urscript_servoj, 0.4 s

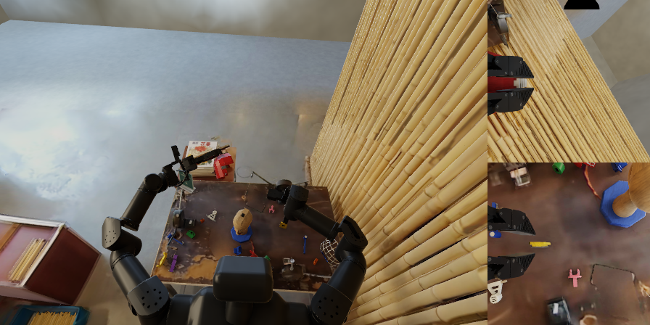R joints -73 -42 80 -94 -1 70 76, 518 -230 110, -1 1 -100, 96 -29 -1, 33. L joints -74 49 -59 -68 128 40 -21, 664 134 453, 50 -86 7, -47 -21 86, 17. Camera -99 -3 1261, 66 1 -75, 5 -100 2
servoj([-1.2766, -0.7315, 1.3982, -1.6443, -0.0200, 1.2189, 1.3327]) # right
rq_move(177) # right
servoj([-1.2881, 0.8538, -1.0315, -1.1820, 2.2329, 0.6912, -0.3718]) # left
rq_move(215) # left

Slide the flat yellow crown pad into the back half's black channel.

servoj([-1.2568, -0.7245, 1.3967, -1.6320, -0.0182, 1.2061, 1.3109]) # right
rq_move(178) # right
rq_move(255) # left
